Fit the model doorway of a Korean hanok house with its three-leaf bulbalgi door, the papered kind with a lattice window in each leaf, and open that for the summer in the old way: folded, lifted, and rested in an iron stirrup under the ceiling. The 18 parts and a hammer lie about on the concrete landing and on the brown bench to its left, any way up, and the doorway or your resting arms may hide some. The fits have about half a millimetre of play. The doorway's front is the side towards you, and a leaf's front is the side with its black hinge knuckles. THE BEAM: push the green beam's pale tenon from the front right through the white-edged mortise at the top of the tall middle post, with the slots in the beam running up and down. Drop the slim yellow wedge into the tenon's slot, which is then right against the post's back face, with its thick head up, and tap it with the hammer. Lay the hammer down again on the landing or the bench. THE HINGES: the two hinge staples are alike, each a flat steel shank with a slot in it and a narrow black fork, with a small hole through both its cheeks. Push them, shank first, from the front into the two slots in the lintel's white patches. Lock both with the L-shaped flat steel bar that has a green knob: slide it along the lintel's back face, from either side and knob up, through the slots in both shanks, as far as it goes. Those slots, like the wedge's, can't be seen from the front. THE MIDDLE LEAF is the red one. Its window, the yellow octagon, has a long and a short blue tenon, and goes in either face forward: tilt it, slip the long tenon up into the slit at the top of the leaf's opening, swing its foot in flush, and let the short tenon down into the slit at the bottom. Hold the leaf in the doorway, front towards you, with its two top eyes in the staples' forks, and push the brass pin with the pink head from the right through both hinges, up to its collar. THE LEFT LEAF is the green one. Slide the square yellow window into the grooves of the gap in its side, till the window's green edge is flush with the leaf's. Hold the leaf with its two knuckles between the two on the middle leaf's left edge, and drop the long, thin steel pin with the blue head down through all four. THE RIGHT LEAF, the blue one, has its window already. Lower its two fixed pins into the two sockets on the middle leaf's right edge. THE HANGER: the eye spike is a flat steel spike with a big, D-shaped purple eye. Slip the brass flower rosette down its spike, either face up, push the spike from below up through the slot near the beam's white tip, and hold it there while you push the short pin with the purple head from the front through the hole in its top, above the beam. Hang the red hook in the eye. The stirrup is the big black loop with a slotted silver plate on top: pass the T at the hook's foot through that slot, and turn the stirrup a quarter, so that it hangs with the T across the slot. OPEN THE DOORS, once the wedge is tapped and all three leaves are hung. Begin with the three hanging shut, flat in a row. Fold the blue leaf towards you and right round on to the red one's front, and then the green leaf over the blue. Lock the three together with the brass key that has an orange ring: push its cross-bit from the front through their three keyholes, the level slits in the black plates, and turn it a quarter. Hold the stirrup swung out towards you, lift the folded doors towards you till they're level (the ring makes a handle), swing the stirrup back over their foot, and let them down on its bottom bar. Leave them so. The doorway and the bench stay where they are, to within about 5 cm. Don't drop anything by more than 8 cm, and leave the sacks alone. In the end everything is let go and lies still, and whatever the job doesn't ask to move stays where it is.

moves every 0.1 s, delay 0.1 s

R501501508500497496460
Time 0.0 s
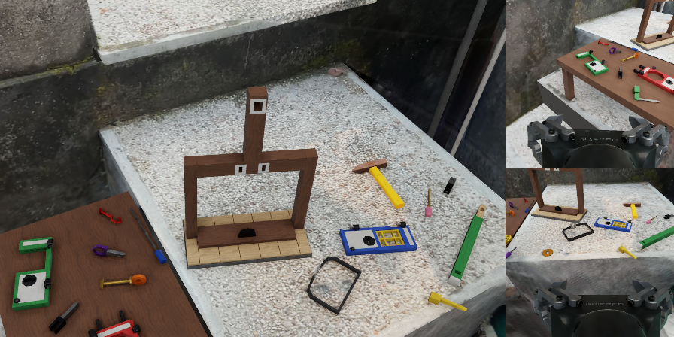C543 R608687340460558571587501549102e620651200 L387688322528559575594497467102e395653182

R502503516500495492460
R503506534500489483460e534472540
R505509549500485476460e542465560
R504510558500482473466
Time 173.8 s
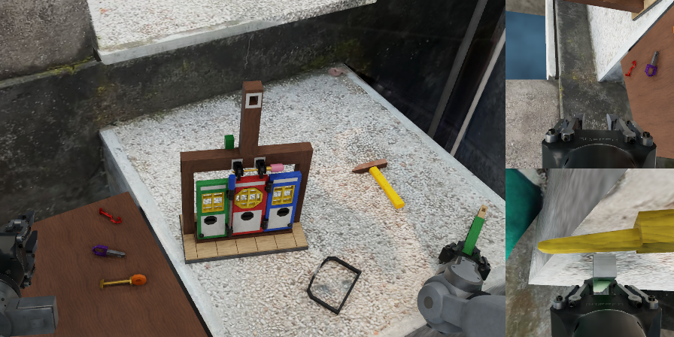C543 R628714432547543577415501552020e626627311 L422672396493533594503594467036e406566286

R500500500500500500481
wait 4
R500491500
R500482500
R497472497500499500490
R494468494
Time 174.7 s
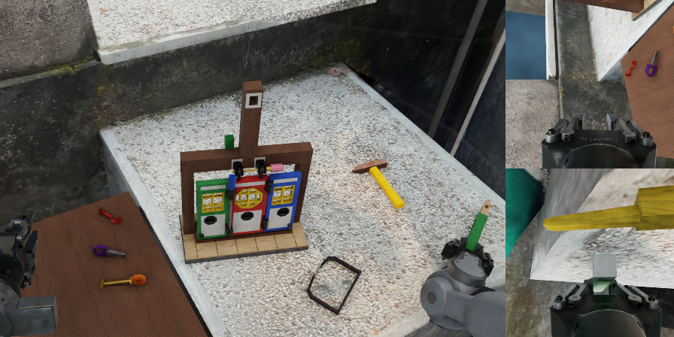C543 R628710431547544576415501552020e627625308 L422672396493533594503594467036e406566286

R484470481501496500490
R475473469501493500490
R461474468500491501490
R450468476500491501490
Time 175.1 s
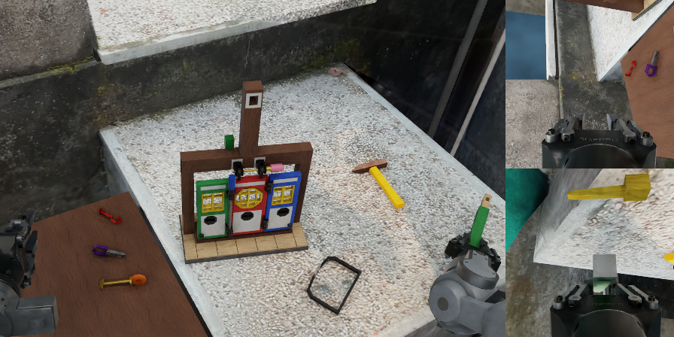C543 R621698423543543579412502547020e632621299 L422672396493533594503594467036e406566286

R442462482501490500490
R441460484502490500490
R441460484501490501490
R441460484501489501490
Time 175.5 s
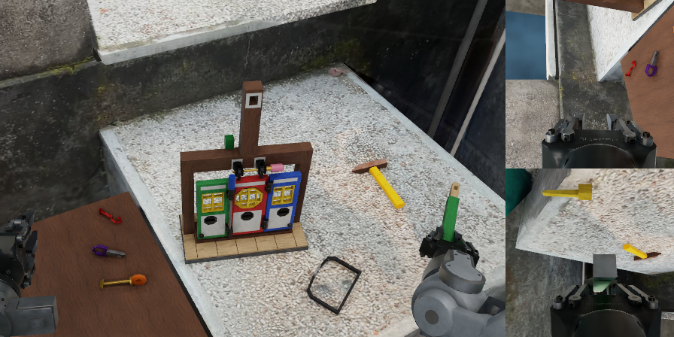C543 R600684416533543584407502536020e634617294 L422672396493533594503594467036e406566286

R441459484502489500490
R441460483501490500490
R440460483501490500490
R440458484502490500490
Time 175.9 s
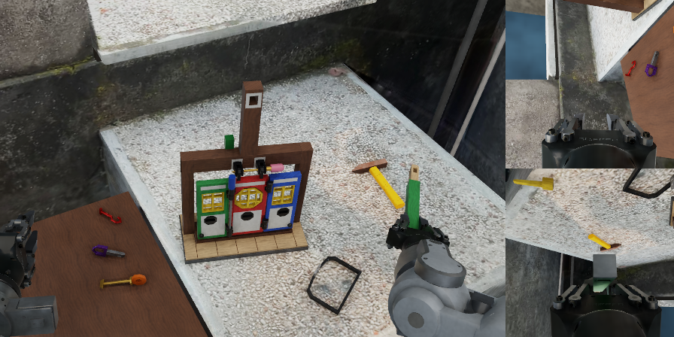C543 R577669410521543588403501523020e633612294 L422672396493533594503594467036e406566286

R441459483501489500490
R441459483501489500490
R443458483502490500490
R442459483502490499490
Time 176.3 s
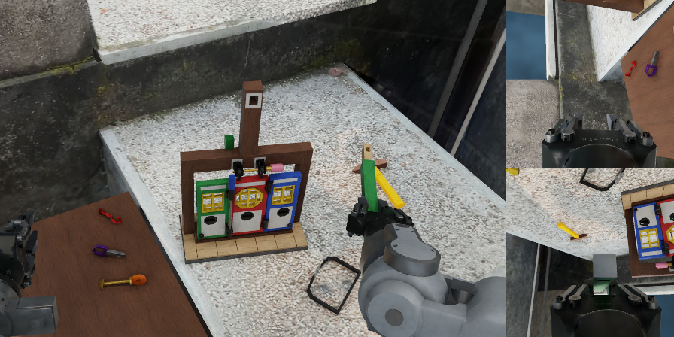C543 R554653404509543590400500509020e627603298 L422672396493533594503594467036e406566286

R443459483502490499490
R442459483502490499490
R448462485502491500490
R453464487502492500490
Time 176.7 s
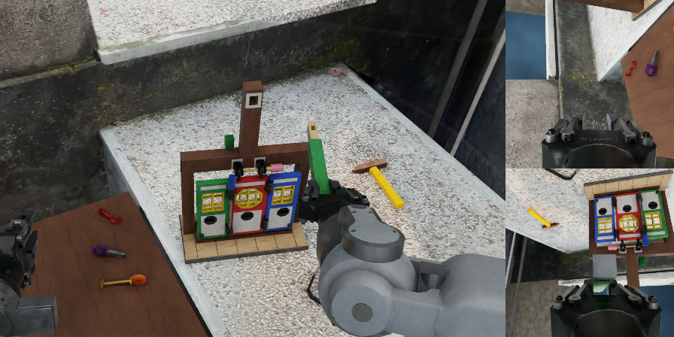C543 R531638398497542591400501496020e619593303 L422672396493533594503594467036e406566286

R463474495501493500490
R469482502501493500490
R480497515500495500490
R485507525500495500490e492501510
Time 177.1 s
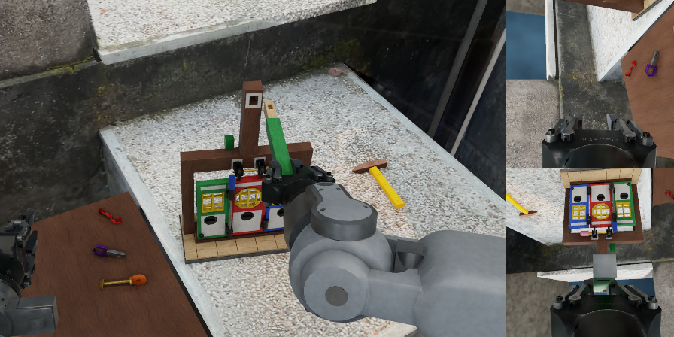C543 R516629397487540591401501485020e613588305 L422672396493533594503594467036e406566286

R494511523
R499509516500499500490
R498504508
R499503503
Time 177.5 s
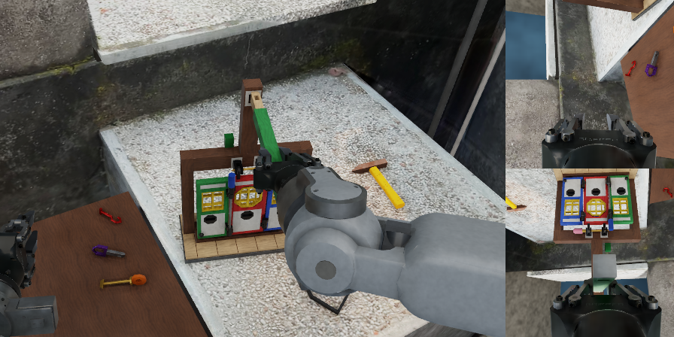C543 R514632405483540590402501481020e611589308 L422672396493533594503594467036e406566286

R500502501
R500502501
R500502501
R500502501
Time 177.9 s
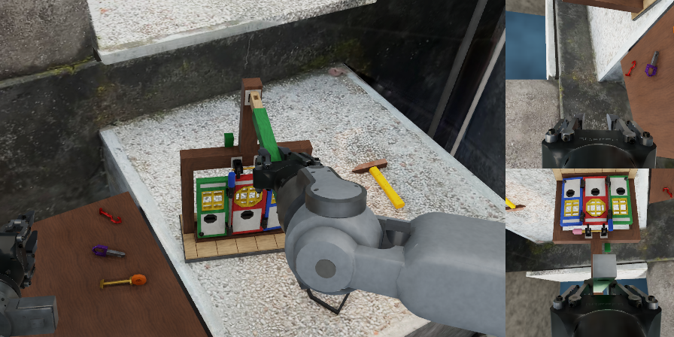C543 R513632405483540590402501481020e611589309 L422672396493533594503594467036e406566286

R500502501
R500502501
R500502503
R499502505498500499490
R499503505
R499502506
R499502506498500500490
R500502505
